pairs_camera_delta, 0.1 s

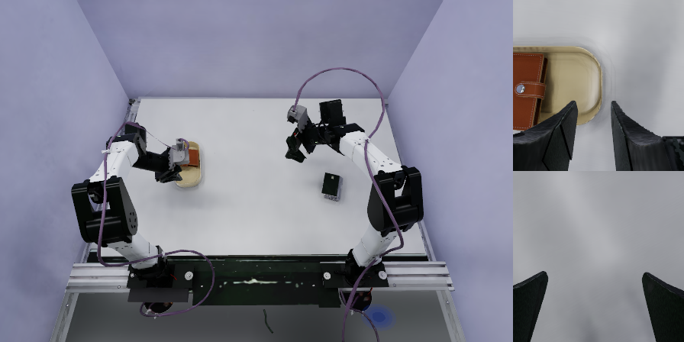R 126 -88 981, -71 -1 71, 47 -75 46, 85. L -262 9 968, 67 20 71, 16 90 -40, 29. Camera 953, 1 -50 -86

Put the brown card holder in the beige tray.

R: rotation rx=-0.1 ry=+0.0 rz=+0.1 grip=+1 | L: position x=+2 y=+2 z=+2 rotation rx=-0.6 ry=+0.5 rz=-0.3 grip=+1
